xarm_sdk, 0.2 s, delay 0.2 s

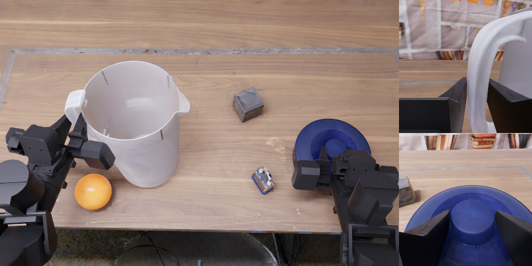R 438 -280 103, 92 -6 -39, -7 -100 -1, 45. L 476 229 190, 97 -22 -7, -21 -97 10, 15. Camera 152 1 794, 43 0 -90, 0 -100 0
right.set_servo_cartesian([438.0, -279.5, 103.1, -178.8, -67.1, -5.1])
right.set_gripper_position(448)
left.set_servo_cartesian([475.6, 228.5, 190.0, 124.7, -82.9, 42.9])
left.set_gripper_position(148)

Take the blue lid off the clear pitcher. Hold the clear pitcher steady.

right.set_servo_cartesian([401.2, -299.2, 76.4, -178.8, -67.1, -8.5])
right.set_gripper_position(18)
left.set_servo_cartesian([475.9, 227.3, 197.1, 125.2, -83.0, 42.4])
left.set_gripper_position(0)
